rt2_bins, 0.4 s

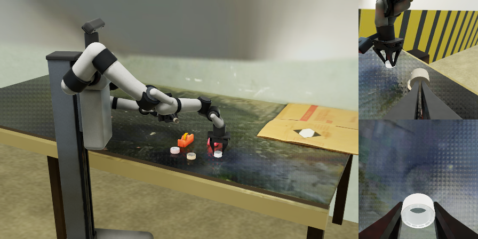R 531 40 45, -1 3 -100, 100 1 -1, 35. L 310 194 140, 51 -86 0, -86 -51 0, 3. Camera 552 -1685 830, -11 93 -34, 99 12 0

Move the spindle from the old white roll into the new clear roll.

0 130 127 120 124 127 127 255 128 128 128 127 127 129 255
